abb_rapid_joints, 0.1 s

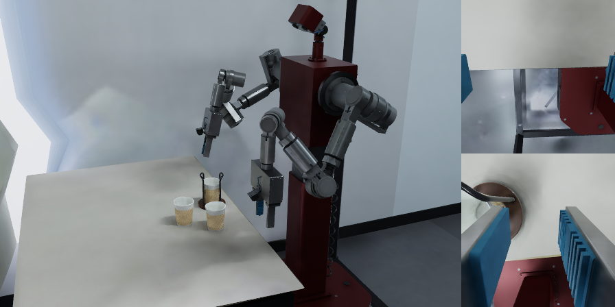R joints 160 -103 37 85 46 -119 -99, 401 -111 180, 24 7 -97, -14 -98 -11, 28. L joints -121 -77 110 -117 -35 137 -38, 366 383 133, 0 -3 -100, -1 -100 3, 74. Camera 946 1680 857, -32 -88 -34, -94 34 0
T_ROB_R: MoveAbsJ [160.0,-102.6,37.4,84.9,45.6,-119.4,-98.5], vmax, fine, tool0;
T_ROB_R: g_MoveTo 27.6;
T_ROB_L: MoveAbsJ [-121.3,-76.7,110.4,-116.6,-35.1,137.0,-38.1], vmax, fine, tool0;
T_ROB_L: g_MoveTo 74.0;

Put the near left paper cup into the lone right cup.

T_ROB_R: MoveAbsJ [162.3,-98.5,42.7,90.6,48.9,-125.6,-99.5], vmax, fine, tool0;
T_ROB_R: g_MoveTo 67.6;
